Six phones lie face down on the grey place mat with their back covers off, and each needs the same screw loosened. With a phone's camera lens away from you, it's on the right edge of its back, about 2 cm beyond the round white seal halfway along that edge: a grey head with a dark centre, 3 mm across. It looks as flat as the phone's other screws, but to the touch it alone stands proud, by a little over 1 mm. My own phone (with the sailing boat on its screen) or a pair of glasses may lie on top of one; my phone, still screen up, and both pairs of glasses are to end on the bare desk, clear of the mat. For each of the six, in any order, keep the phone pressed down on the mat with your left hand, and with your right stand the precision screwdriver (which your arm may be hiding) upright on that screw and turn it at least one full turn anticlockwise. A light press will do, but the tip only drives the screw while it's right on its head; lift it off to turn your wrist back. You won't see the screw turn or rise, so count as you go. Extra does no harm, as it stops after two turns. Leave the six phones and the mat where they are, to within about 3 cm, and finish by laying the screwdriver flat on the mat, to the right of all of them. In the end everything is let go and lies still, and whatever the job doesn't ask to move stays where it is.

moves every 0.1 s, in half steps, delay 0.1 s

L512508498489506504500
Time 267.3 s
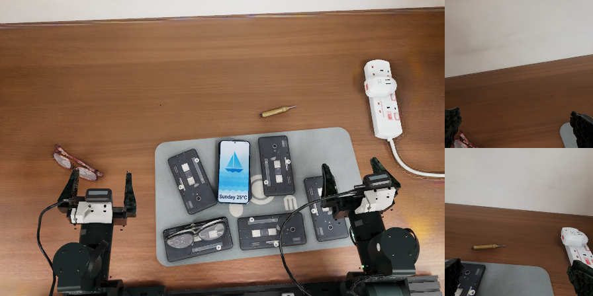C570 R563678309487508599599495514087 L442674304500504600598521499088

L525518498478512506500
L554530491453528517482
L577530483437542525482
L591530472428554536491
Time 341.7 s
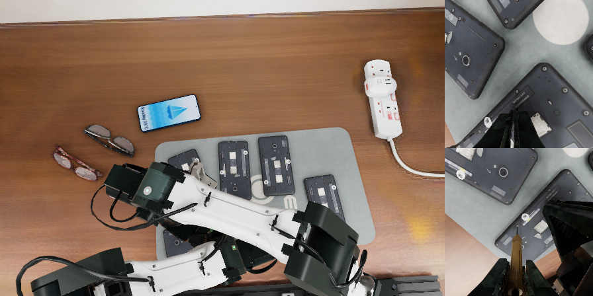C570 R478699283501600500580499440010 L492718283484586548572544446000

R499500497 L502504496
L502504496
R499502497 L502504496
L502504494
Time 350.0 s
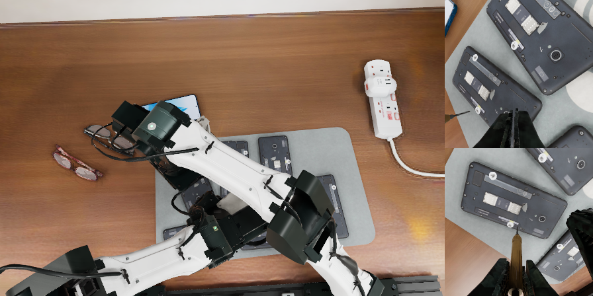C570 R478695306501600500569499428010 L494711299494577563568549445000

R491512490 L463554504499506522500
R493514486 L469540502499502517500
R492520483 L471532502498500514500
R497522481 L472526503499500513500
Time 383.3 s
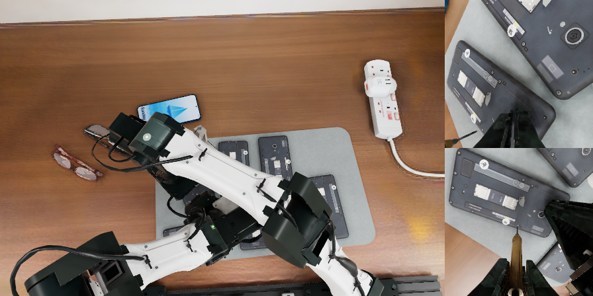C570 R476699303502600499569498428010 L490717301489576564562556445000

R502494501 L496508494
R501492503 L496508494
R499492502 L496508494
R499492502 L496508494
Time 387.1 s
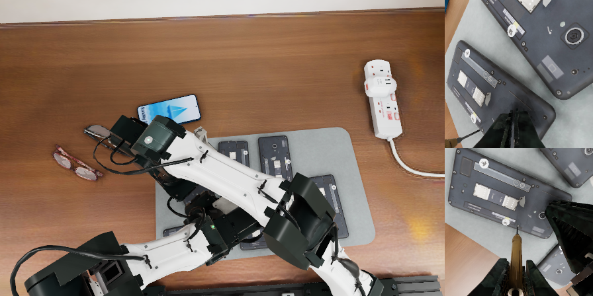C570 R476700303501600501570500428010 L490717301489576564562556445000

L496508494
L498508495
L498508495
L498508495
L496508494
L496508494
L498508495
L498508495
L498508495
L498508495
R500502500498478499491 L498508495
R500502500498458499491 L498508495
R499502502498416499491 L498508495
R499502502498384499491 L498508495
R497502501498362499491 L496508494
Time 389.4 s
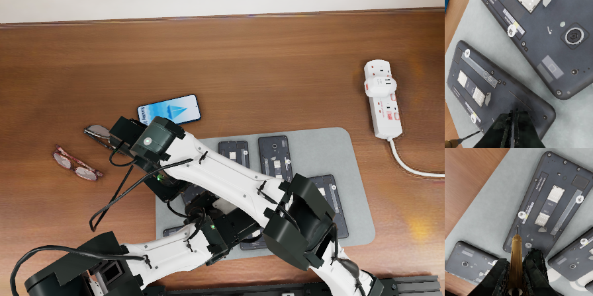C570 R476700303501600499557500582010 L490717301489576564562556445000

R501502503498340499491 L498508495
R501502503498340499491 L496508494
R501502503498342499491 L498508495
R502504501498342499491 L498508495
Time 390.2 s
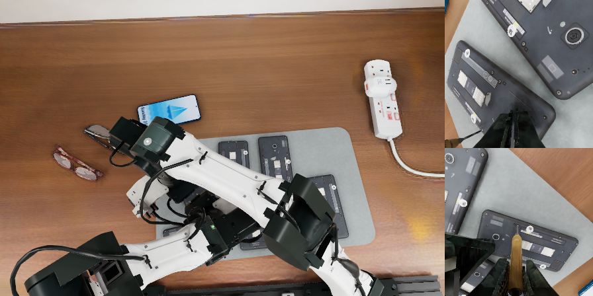C570 R476700303503600499421503561010 L490717301489576564562556445000

R501502503500428500491 L498508495
R500502504499464502491 L498508495
R503502503499480502491 L498508495
R501502503498488499491 L498508495
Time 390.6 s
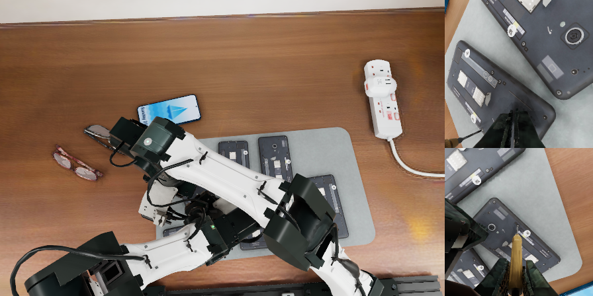C570 R476700303503600499407503536010 L490717301489576564562556445000

R500502504498494499491 L498508495
R499502506 L498508495
R498502506 L496508494
R498502506 L496508494
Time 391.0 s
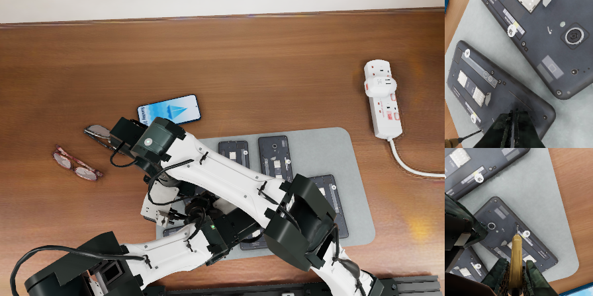C570 R476700303503600499406503533010 L490717301489576564562556445000

R497502503 L498508495
R497502503 L498508495
R497502503 L498508495
R497502503 L496508494
R497502503 L496508494
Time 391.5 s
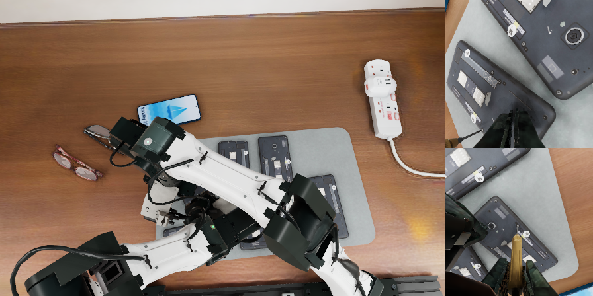C570 R476700303503600499406503533010 L490717301489576564562556445000

L498508495
L496508494
L498508495
R500496500 L498500495
R500492500 L499494493
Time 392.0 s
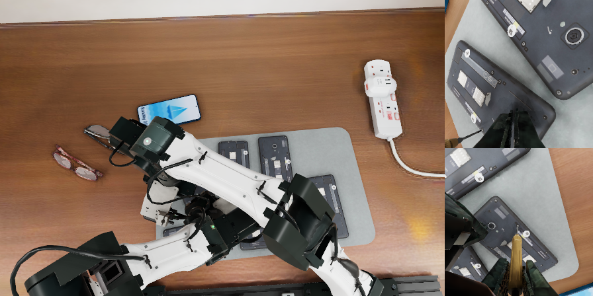C570 R476700303504600499406504533010 L490717301489576564562556445000

R498478499 L501476494
R497464501 L505456493
R502450501501506503491 L517440496
R501442503502512505491 L534422506504502486500
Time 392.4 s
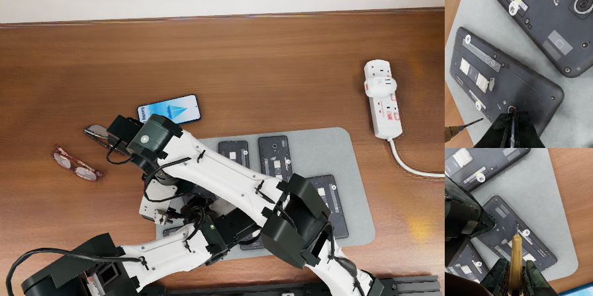C570 R475697303504600498406505533010 L485717298482578560557558442000

R508452508502542505491 L545422513510500482500
R514462513503570503491 L543432512510500482500
R525474517501606503491 L535448511509500484500
R530478522503630503491 L531456509509500484500
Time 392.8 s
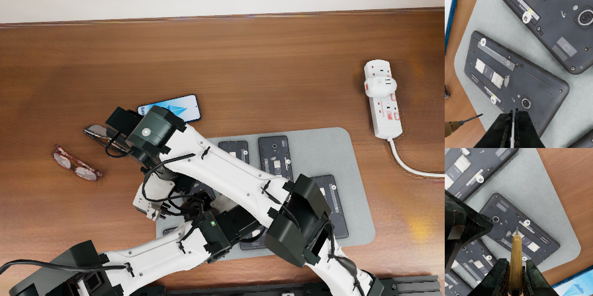C570 R477693305504600498418504557010 L487711298483578560558557442000

R534480521503646503491 L531460509509500484500
R539480515504654502491 L529462508509500484500
R537472514505658504491 L528462510508500486500
R537464514508660506491 L529462508508500486500
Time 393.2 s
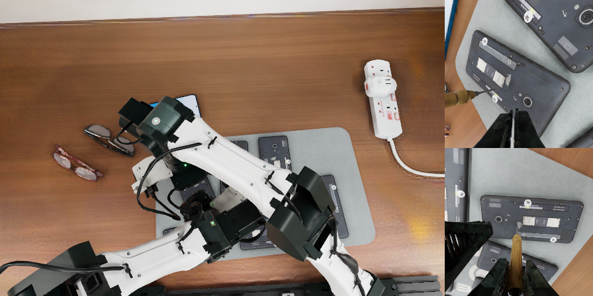C570 R483696308506600495476506597010 L487710299484578560559557442000

R539460515510660507491 L535470509507502488500
R539460515510662507491 L536484507504504491500
R538462512508662506491 L551500509502510496500
R538466512508662506491 L569510512501516498500
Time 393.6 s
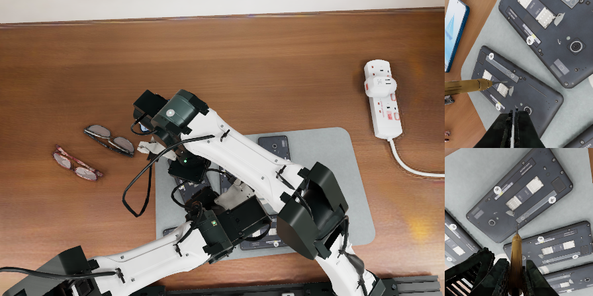C570 R488696311505600496551501586010 L493706300489577563561555444000

R539466510508662506491 L574530515499518502500
R540466509509662504491 L565544515498518506500
R540466509509662504491 L543554512498514506500
R540466509509662504491 L526556509498512506500
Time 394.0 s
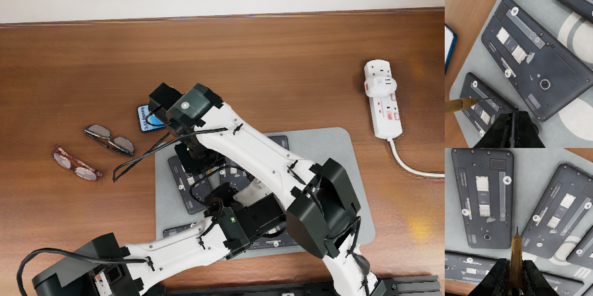C570 R494696313504600496597497525010 L504711303495576564559554440000

R540468509509662504491 L511550505497508507500
R540470509509662504491 L498550499496506509500
R537472505510648502491 L493542495496506509500
R535474504510638502491 L490536493496504509500
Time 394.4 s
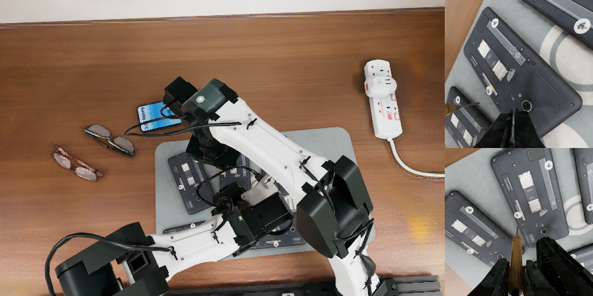C570 R499697314503600495586495450010 L507715305497576565558554440000

R527476503510604502491 L486532492494504508500
R523476501509576504491 L486530492494504508500
R516474498509544504491 L486526492496504509500
R514470497509526504491 L486526492496504509500
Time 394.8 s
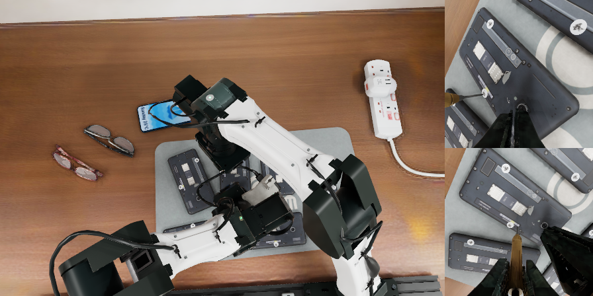C570 R501698315503600495557494418010 L507716305497576565558554439000

R510468498509514504491 L485526494496502509500
R509468500509508504491 L483526493496502509500
R509468500509504504491 L488520493497502507500
R509468500509502504491 L493512495
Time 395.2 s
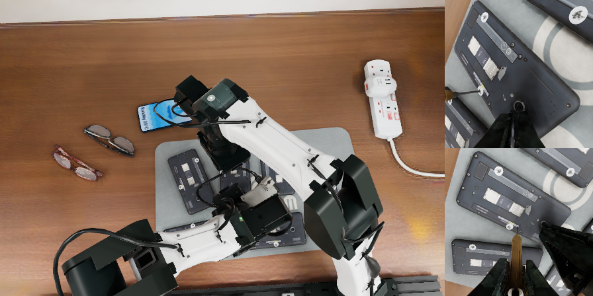C570 R501698315503600496553495415010 L506717304496576564556555438000

R507474499507502503491 L493512495
R503486497506502501491 L492512494
R500504496 L493512495
R497514492 L493512495
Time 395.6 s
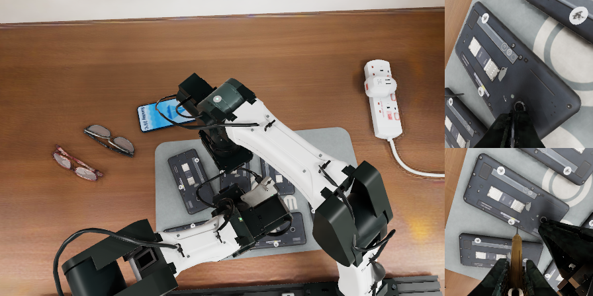C570 R502695315500600499552499414010 L506717305496576565556555438000

R495514491 L493512495
R493514491 L493512495
R493512491 L493510495
R494510489 L493510495
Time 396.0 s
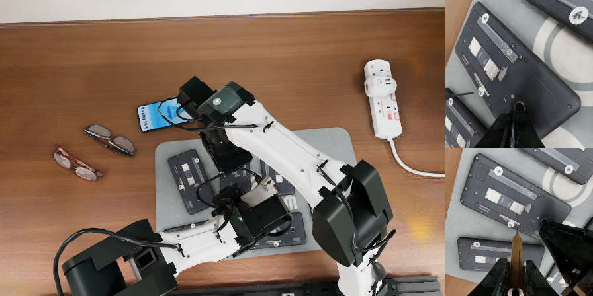C570 R501697314500600499550499413010 L506717305496576565556555438000

R495508491 L493510495
R494506493 L493512495
R496504494 L494510493
R496504494 L494510493
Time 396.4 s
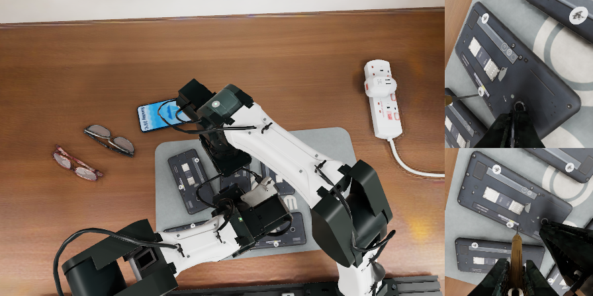C570 R501698314500600499550499413010 L506717305496576565556556438000

R497502492 L493510495
R496502494 L493510495
R496502494 L493510495
R496500494 L493510495
L494510493
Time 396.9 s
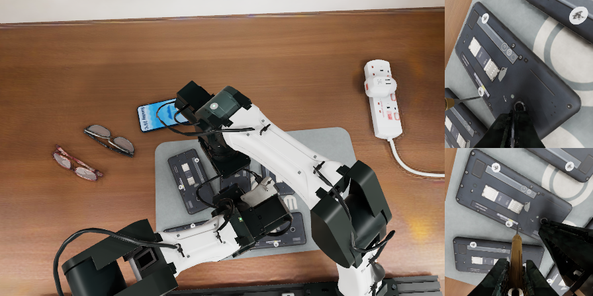C570 R501698313501600499551499414010 L506717305496576565556556438000

L494510493
L493512495
L493512495
R497500497499498502491 L493510495
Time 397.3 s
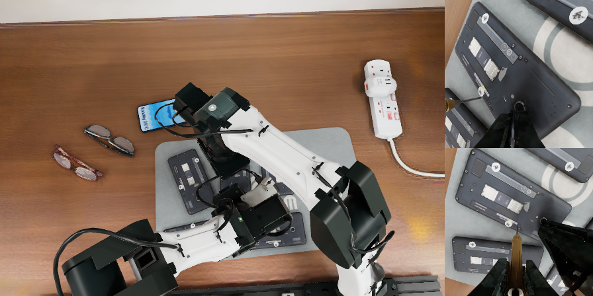C570 R501698313502600500551499414010 L506717305496576565556556438000

R494502493499496502491 L494510493
R495500491 L494510493
R493498491 L493510495
R495498496 L493510495
R496498498 L493510495
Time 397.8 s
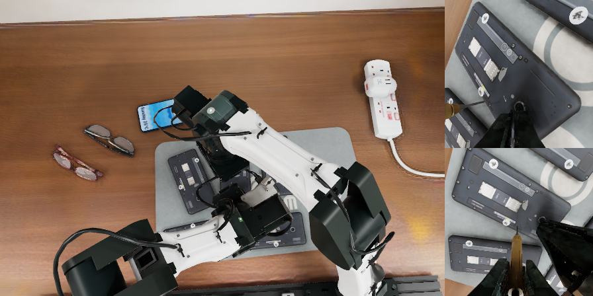C570 R500699312502600500553499415010 L506717305496576565556556438000

L493510495
L493510495
L494510493
L494510493
L493512495
L493510495
L493510495
L494510493
R497502497 L494510493
R497504497 L493510495
R497504497 L493510495
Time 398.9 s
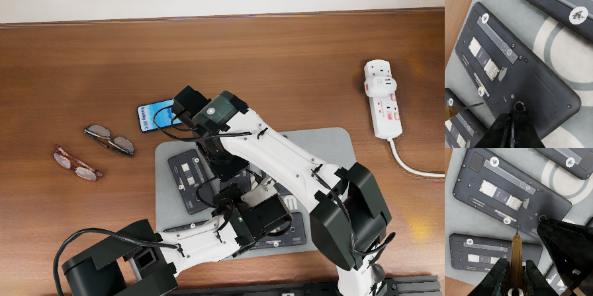C570 R500699312501600500553499415010 L506717305496576565556556438000

R497504497 L493510495
R497504497 L494510493
R499506497 L494510493
R499504497 L493510495
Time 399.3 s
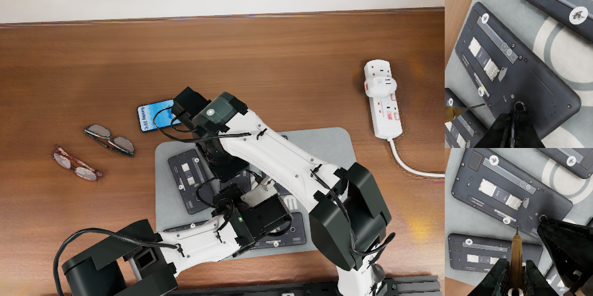C570 R500699312501600500553499415010 L506717305496576565556556438000

R499504497 L493510495
R499504497 L493510495
R499504497 L494510493
R499504497 L494510493
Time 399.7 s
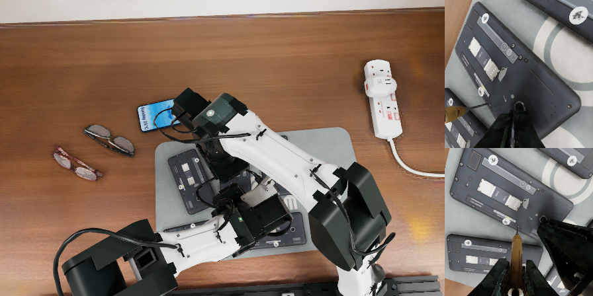C570 R500700312501600500553499415010 L506717305496576565556556438000

R500504496 L493510495
R499504497 L493510495
R499504497 L493510495
R499502497 L493510495
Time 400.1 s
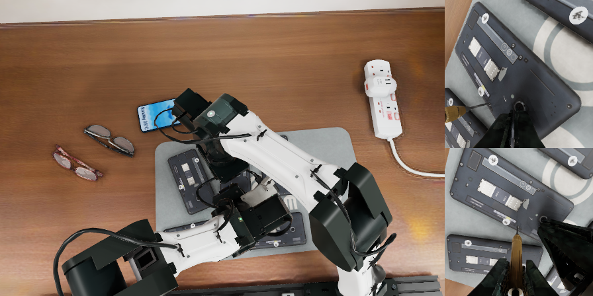C570 R500700312501600500553499415010 L506717305496576565556556438000

R499502497 L493510495
R499502497 L494510493
L494510493
L493510495
L493510495
L493510495
L494510493
L494510493
R501504498 L493510495
R500504500 L493510495
R503506499 L493510495
R503506499 L494510493
R503506499 L494510493
R501504498 L493510495
R501504498 L493510495
R501504498 L493510495
R501504498 L494510493
R501504498 L494510493
R501504498 L493510495
R501504498 L493510495
R501504498 L493510495
R501504498 L493510495
R501494498 L493510495
R501482498 L493510495
R502466501 L493510495
R500452504 L494510493
R500454526505500504491 L494510493
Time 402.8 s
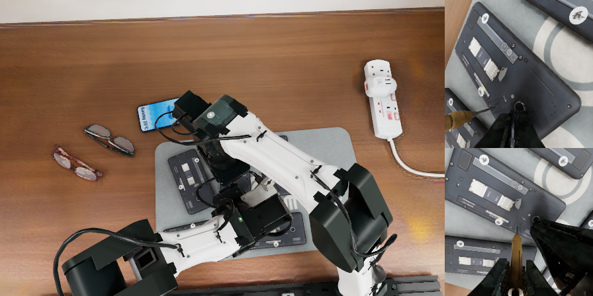C570 R501699309503600496553495415010 L506717305496576565556556438000

R503464543508500506491 L493510495
R506476535507500503491 L493510495
R508480532506500502491 L493510495
R505482528506502502491 L493510495
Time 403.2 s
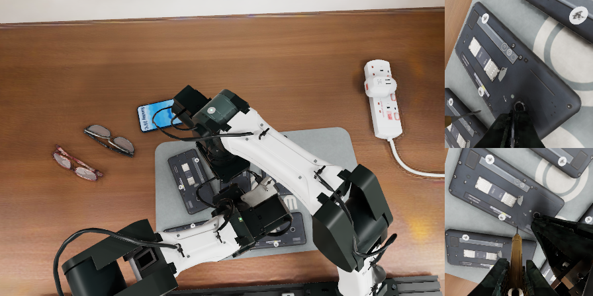C570 R501696310502600498554497416010 L506717305496576565556556438000

R505482528506502502491 L493510495
R504482526506502502491 L493510495
R504482526506502502491 L494510493
R502490520 L494510493
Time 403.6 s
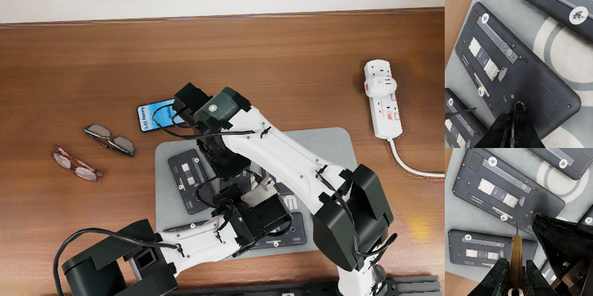C570 R501695312500600499554499416010 L506717305496576565556556438000

R500500509 L493510495
R497510501 L493510495
R495514496 L493510495
R492520492 L493510495
R492524488 L493510495
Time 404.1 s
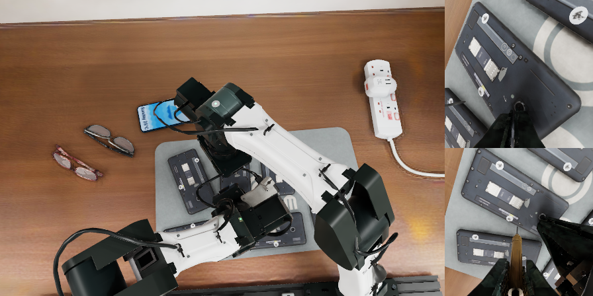C570 R500694313499600500554500416010 L506717305496576565556556438000

R497526488 L493510495
R498528484 L494510493
R497524486 L494510493
R499522487 L493510495
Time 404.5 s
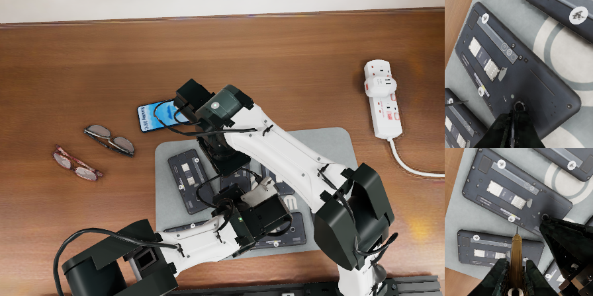C570 R500696313499600500553500415010 L506717305496576565556556438000

R498520488 L493510495
R498518488 L493510495
R498518488 L493510495
R498518488 L493510495
R500516491 L493510495
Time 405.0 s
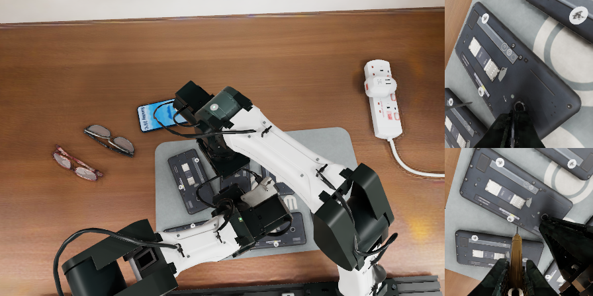C570 R500697312500600500554500416010 L506717305496576565556556438000

R502510496 L493510495
R503506499 L494510493
L494510493
L493510495
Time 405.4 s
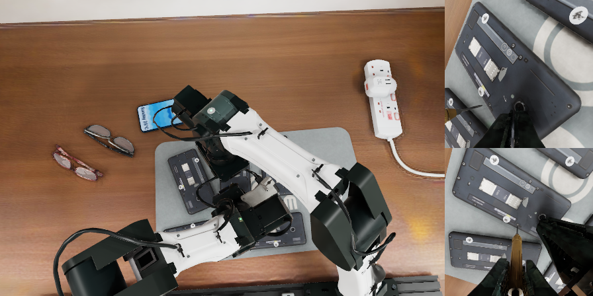C570 R500698312501600499553499415010 L506717305496576565556556438000

L493510495
L493510495
R498500499 L493510495
R496502498 L493510495
R497504497 L494510493
R499506497 L494510493
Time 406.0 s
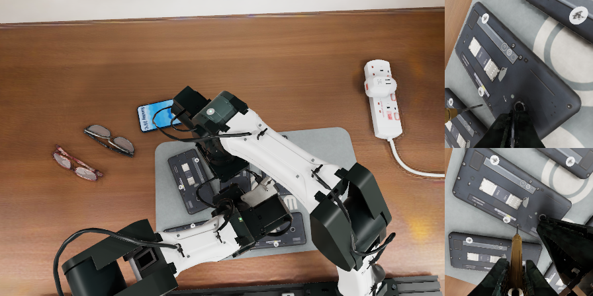C570 R499699312501600500553499415010 L506717305496576565556556438000

R501504498 L493510495
R500504500 L493510495
L493510495
R500504500 L493510495
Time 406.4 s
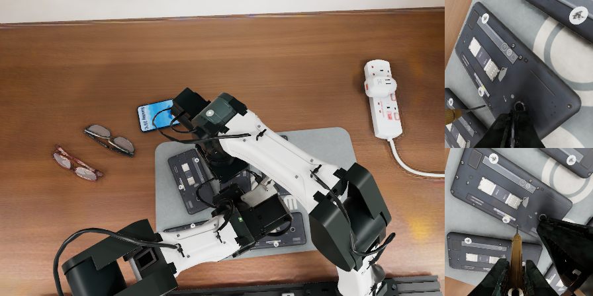C570 R500699311501600500553499415010 L506717305496576565556556438000

R500504500 L493510495
R500504500 L493510495
R501504498 L494510493
R501504498 L494510493
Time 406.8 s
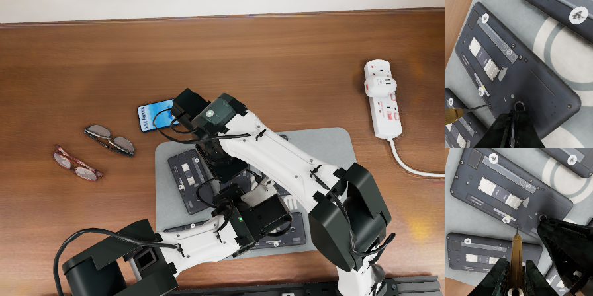C570 R499700311501600500553499415010 L506717305496576565556556438000

R503504499 L493510495
R501504498 L493510495
R503504499 L493510495
R503504499 L493510495
R501504498 L493510495
R501504498 L494510493
R503504499 L494510493
R503504499 L493510495
R503504499 L493510495
R503504499 L493510495
R501504498500478500491 L493510495
R503504499500456500491 L493510495
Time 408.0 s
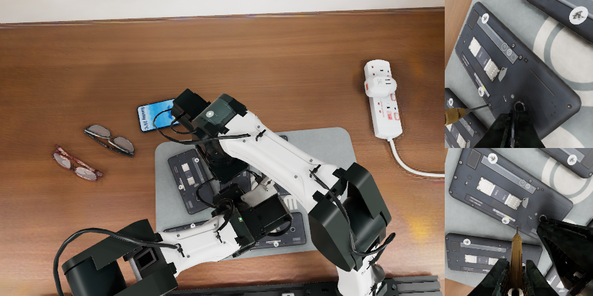C570 R500700311501600499554499416010 L506717305496576565556556438000

R503504499500416500491 L494510493
R503504499500384500491 L494510493
R503504499500362500491 L493510495
R503504499500352500491 L493510495
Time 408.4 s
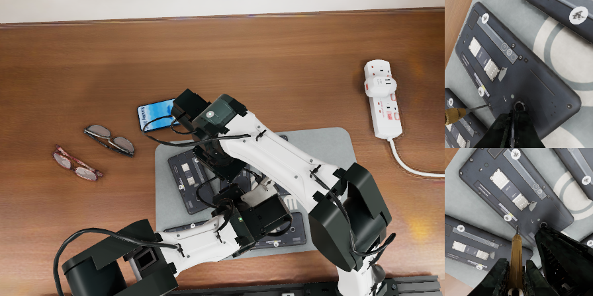C570 R500700311501600499585499448010 L506717305496576565556556438000

R503504499500346500491 L493510495
R503504499501344498491 L493510495
R501504498499342497491 L493510495
R503504499499340497491 L494510493
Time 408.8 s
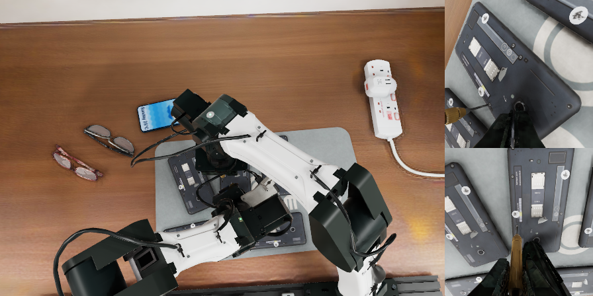C570 R500700312500600499598500518010 L506717305496576565556556438000

R503504499498340499491 L494510493
R503504499498340499491 L493510495
R503504499498340499491 L493510495
R503504499498340499491 L493510495
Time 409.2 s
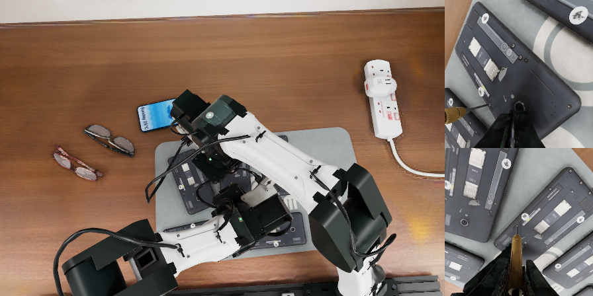C570 R500700312501600498559501581010 L506717305496576565556556438000

R503504499498340499491 L493510495
R503504499498342499491 L493510495
R503504499498342499491 L494510493
R503504499498342499491 L494510493
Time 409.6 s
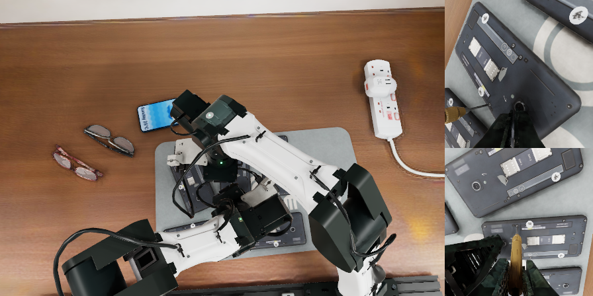C570 R499700312501600498487502599010 L506717305496576565556556438000

R503504499498340499491 L493510495
R503504499498340499491 L493510495
R503504499498384499491 L493510495
R503504499500428500491 L493510495
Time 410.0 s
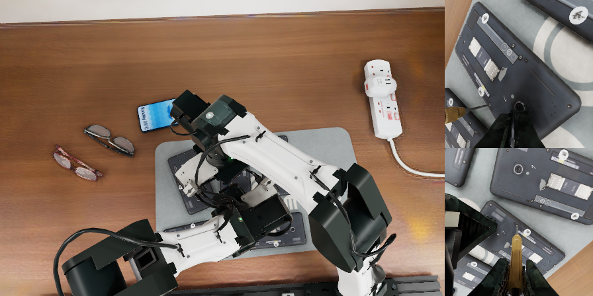C570 R499700312502600498425503566010 L506717305496576565556556438000

R504504500500462500491 L493510495
R504504500500480500491 L493510495
R504504500498488499491 L494510493
R503502499498492499491 L494510493
